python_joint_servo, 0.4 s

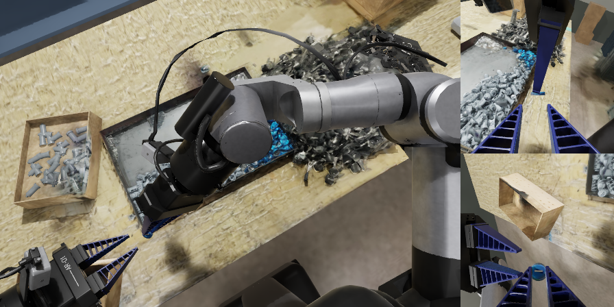R joints 70 -165 -101 -97 -143 47 -37, 329 115 197, -8 76 -65, -7 -65 -76, 17. L joints -13 63 19 -112 130 77 127, 322 158 203, 15 -95 -28, -94 -22 27, 30. Camera 235 3 757, 25 -15 -96, -50 -87 1
right.servo_j([1.216, -2.877, -1.761, -1.690, -2.491, 0.828, -0.641])
right.gripper.move(0.017)
left.servo_j([-0.232, 1.100, 0.329, -1.962, 2.276, 1.338, 2.215])
left.gripper.move(0.030)

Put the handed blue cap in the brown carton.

right.gripper.move(0.000)
left.servo_j([-0.273, 1.078, 0.240, -2.039, 2.211, 1.244, 2.163])
